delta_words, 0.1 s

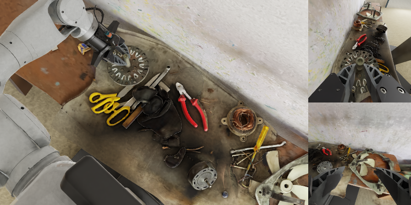R 363 1059 -165, 28 60 75, 93 3 -37, 79. L -89 1116 381, 58 77 -28, -42 -1 -91, 16. Camera 1313, 0 98 22, 100 0 0

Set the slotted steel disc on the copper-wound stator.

L right 35 down 4 near 9 tipnear 2 ccw 2 tipright 2 close 16
